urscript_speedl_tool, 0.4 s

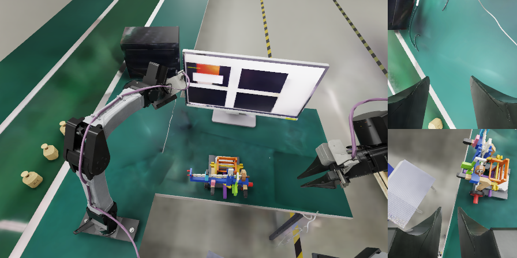R 287 534 236, -85 53 -4, -11 -10 99, 20. L -160 649 672, 8 67 74, 48 63 -61, 52. Camera 869, 0 79 61, 100 0 0

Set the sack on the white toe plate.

speedl(in_tool([0.000, 0.000, 0.000, 0.00, 0.00, 0.00]), a=5) # right
rq_move(198) # right
speedl(in_tool([-0.097, -0.062, 0.023, 0.12, -0.08, -0.33]), a=5) # left
rq_move(103) # left
